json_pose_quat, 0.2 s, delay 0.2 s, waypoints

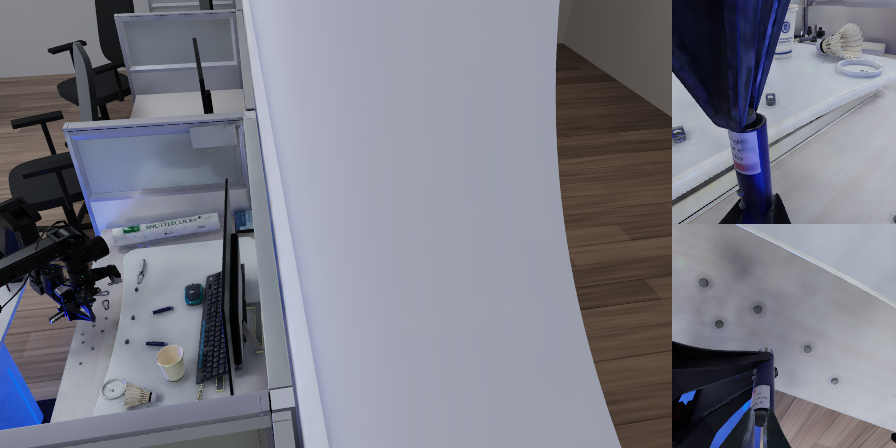R 336 -19 137, -3 -2 -100, 44 -90 0, 7. L 329 -16 78, 71 -70 -10, -70 -72 1, 12. Camera 874 -1278 1305, 13 79 -60, 99 -16 0
{"right": {"position": [0.336, -0.019, 0.137], "rotation": [0.004, 0.974, 0.227, -0.018], "gripper": 0.007}, "left": {"position": [0.329, -0.016, 0.078], "rotation": [0.256, 0.686, -0.277, 0.622], "gripper": 0.012}}

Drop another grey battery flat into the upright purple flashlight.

{"right": {"position": [0.335, -0.019, 0.141], "rotation": [0.001, 0.974, 0.227, -0.010], "gripper": 0.000}, "left": {"position": [0.329, -0.016, 0.080], "rotation": [0.256, 0.682, -0.278, 0.627], "gripper": 0.000}}
